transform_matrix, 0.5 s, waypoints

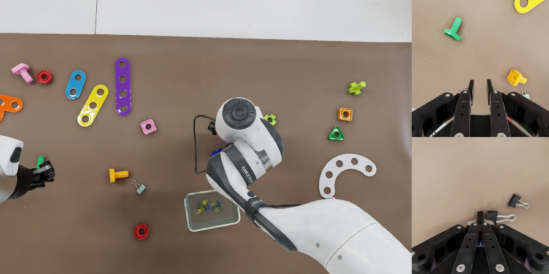R 584 -74 15, 1 -2 -100, -43 -90 1, 0. L 442 405 187, 0 0 -100, 52 -85 0, 22. Camera 451 16 883, 15 -3 -99, 1 -100 3
right matrix: 0.902 -0.432 0.006 0.584 -0.432 -0.902 -0.018 -0.074 0.014 0.014 -1.000 0.015; gripper: 0.000
left matrix: 0.852 0.524 -0.001 0.442 0.524 -0.852 0.001 0.405 -0.001 -0.001 -1.000 0.187; gripper: 0.022

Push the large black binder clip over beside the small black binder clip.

right matrix: 0.777 -0.629 -0.003 0.549 -0.629 -0.777 0.003 -0.123 -0.004 0.000 -1.000 0.021
left matrix: 0.851 0.524 -0.001 0.442 0.524 -0.851 0.000 0.405 0.000 -0.001 -1.000 0.187
